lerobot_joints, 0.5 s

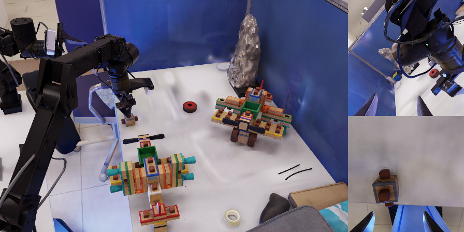R joints 43 137 129 -76 6 52, 359 27 77, 11 -1 -99, -13 -99 0, 53. L joints -40 41 20 23 -19 50, 271 143 261, 91 -40 0, -28 -63 -73, 44. Camera 161 -819 740, 31 71 -63, 92 -40 0
{"right_j1.pos": 43.3, "right_j2.pos": 137.3, "right_j3.pos": 129.1, "right_j4.pos": -75.8, "right_j5.pos": 6.2, "right_j6.pos": 51.8, "right_grip.pos": 61, "left_j1.pos": -39.8, "left_j2.pos": 40.6, "left_j3.pos": 20.4, "left_j4.pos": 22.8, "left_j5.pos": -19.3, "left_j6.pos": 50.5, "left_grip.pos": 51}

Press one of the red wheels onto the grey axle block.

{"right_j1.pos": 44.8, "right_j2.pos": 141.1, "right_j3.pos": 135.0, "right_j4.pos": -77.1, "right_j5.pos": 7.1, "right_j6.pos": 48.0, "right_grip.pos": 61, "left_j1.pos": -39.8, "left_j2.pos": 40.6, "left_j3.pos": 20.4, "left_j4.pos": 22.8, "left_j5.pos": -19.3, "left_j6.pos": 50.5, "left_grip.pos": 52}
